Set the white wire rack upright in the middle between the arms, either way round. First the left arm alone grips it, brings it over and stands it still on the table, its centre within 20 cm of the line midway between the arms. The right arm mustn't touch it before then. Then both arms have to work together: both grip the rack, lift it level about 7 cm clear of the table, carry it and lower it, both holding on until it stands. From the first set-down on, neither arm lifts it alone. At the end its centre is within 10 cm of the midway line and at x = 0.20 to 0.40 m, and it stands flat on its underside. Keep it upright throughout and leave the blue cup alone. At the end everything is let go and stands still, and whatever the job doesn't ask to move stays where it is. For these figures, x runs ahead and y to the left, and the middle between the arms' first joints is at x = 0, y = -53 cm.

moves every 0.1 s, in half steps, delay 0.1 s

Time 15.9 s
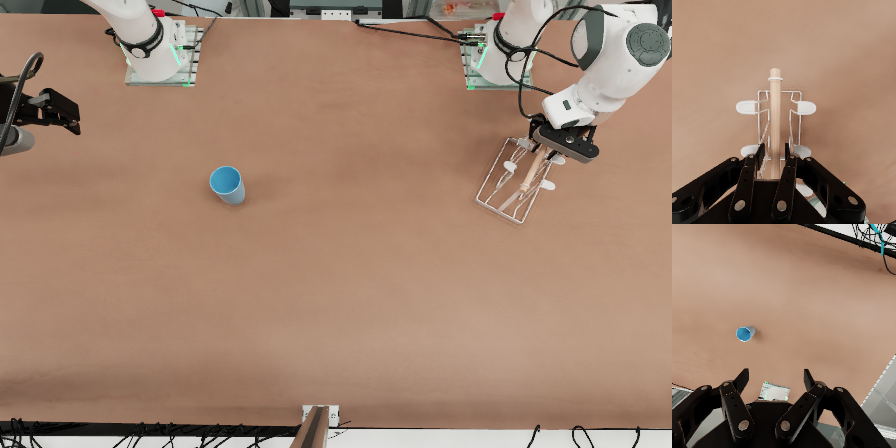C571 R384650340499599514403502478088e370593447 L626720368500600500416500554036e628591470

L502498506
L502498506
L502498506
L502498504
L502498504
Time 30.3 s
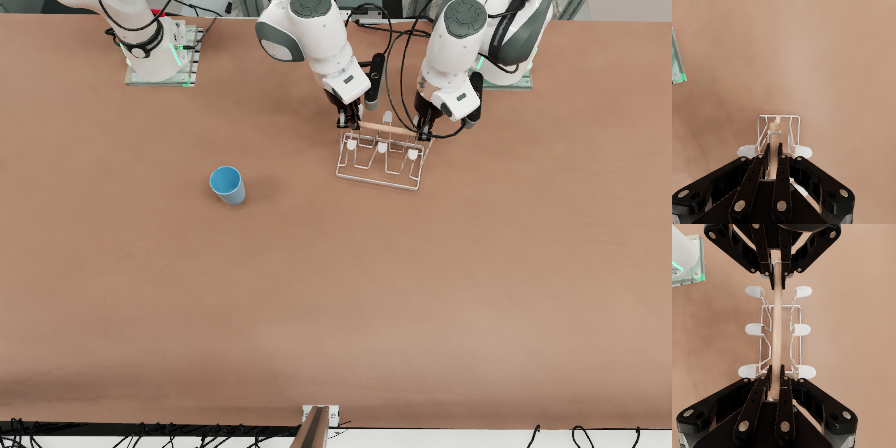C571 R515718388527596494478500402015e402604441 L553718381500600499479499402015e612593468

R486404504 L482400500
R472390511 L470388505
R446408517 L442406511
R425428524 L420428518
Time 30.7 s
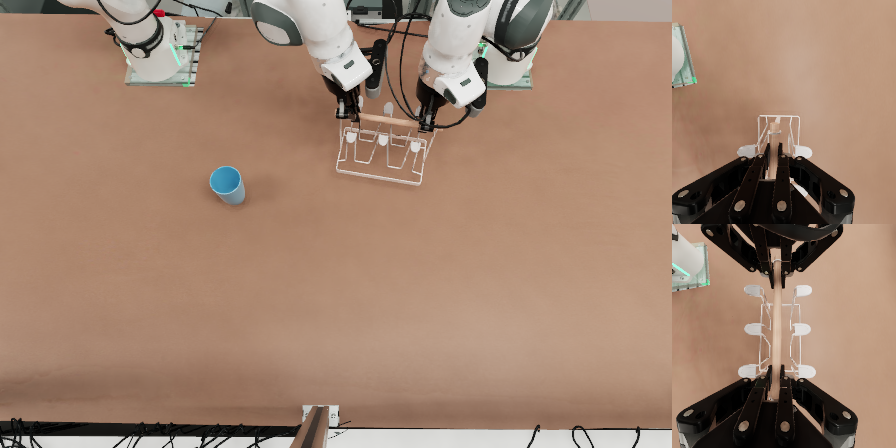C571 R513706387526596492478498402015e398601444 L552706380502600497479498402015e612593474

R431458526506500496490 L426458520506502504490
R419480528506500496490 L415482522508500504490
R411492528506500496490 L407494522508500504490
R421498522506500496490 L416502516508500504490
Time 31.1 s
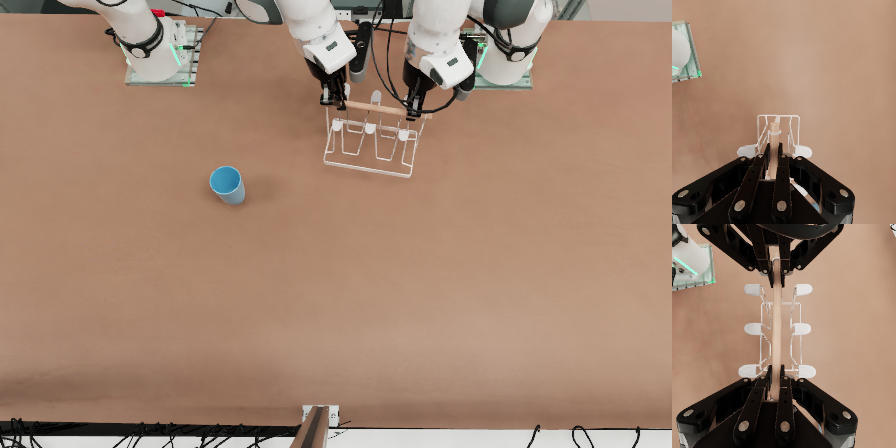C571 R505699390525596492478498403015e391596451 L543698382501600495479496402015e612594477

R412500520504500494490 L408504512510502504490
R406498516502500494490 L400504509510502504490
R418498512502500494490 L414504502510502504490
R410502512502500494490 L406510502510502504490
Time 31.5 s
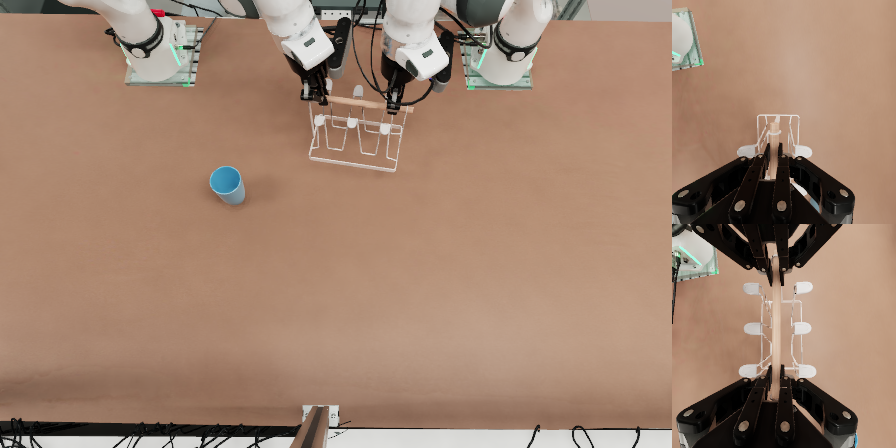C571 R494700393524597494478499402015e384593457 L533698386502600495480496402016e611593472

R406508512500500494490 L400516505510502506490
R420508510500500492490 L414518500510502506490
R426530510500500492490 L422542500510502508490
R436546508500500492490 L430560498512502508490
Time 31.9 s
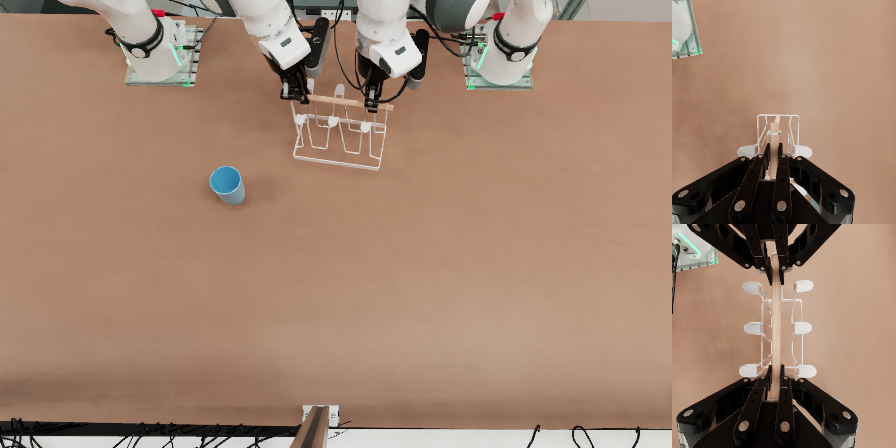C571 R484701395524597494478500402015e379591462 L522700388503600495479495402016e611593461

R450544505500500492490 L444556497510502508490
R462550505 L458564497512500508490
R474548503 L468560495512500506490
R482540498 L478548493510500506490
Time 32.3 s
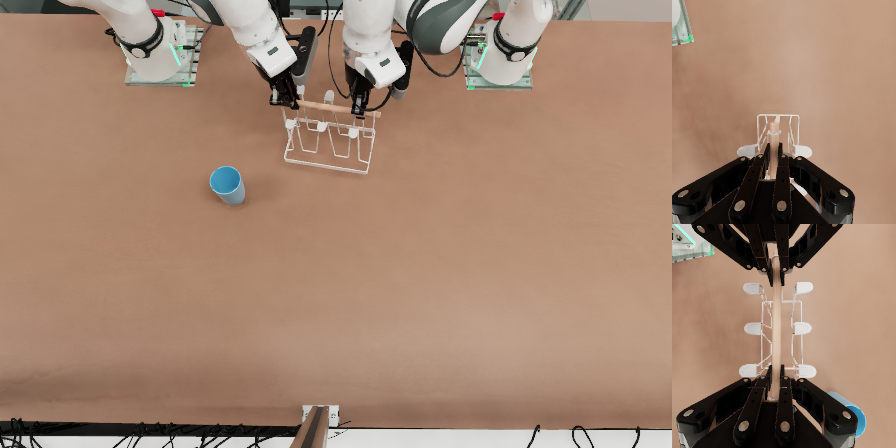C571 R478709396525597494477500403015e378591463 L516707389502600496478496402016e612594449

R488538498 L484546492508498504490
R492536498 L490542492508498504490
R494530498 L490534492506498504490
R494528498 L492534492506498504490
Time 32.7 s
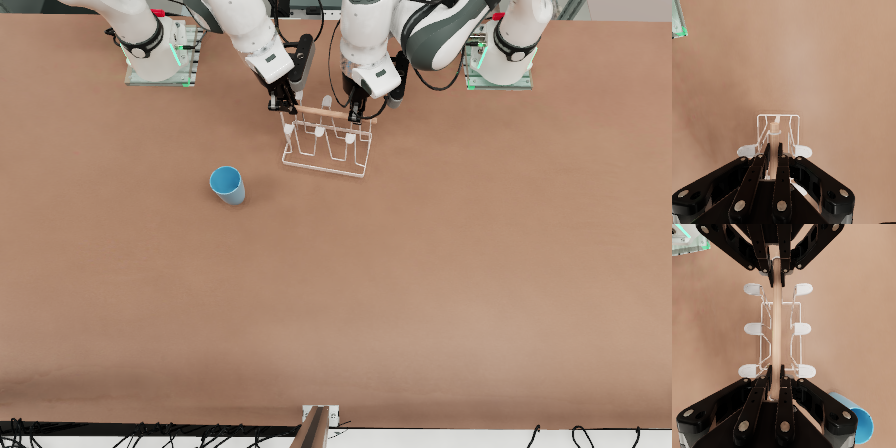C571 R477714396525597493477499403015e379591462 L515713389501600497478498402016e612596442

R494526500 L490532494
R494522500 L490528494
R494520500 L490526494
R494520500 L490526496
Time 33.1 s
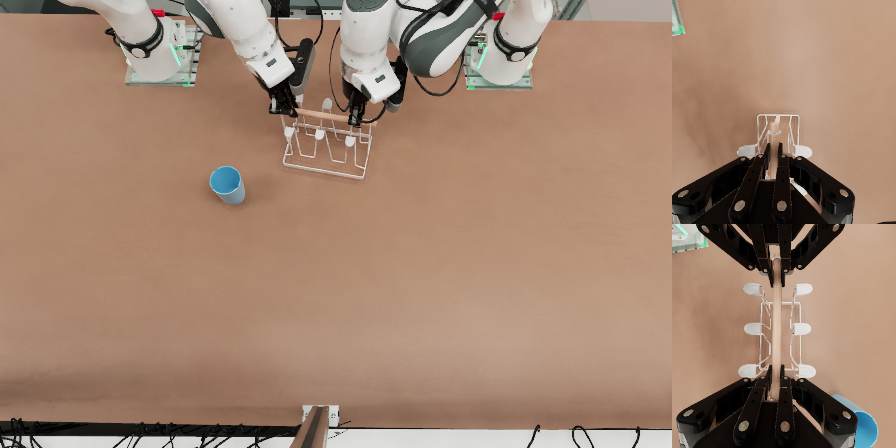C571 R477716396525597493477499403015e380592461 L515715388501600498478498402015e612596439

R494520500 L490526496
R494522500 L490528496
R494522500 L490528496
R494522502 L490528496
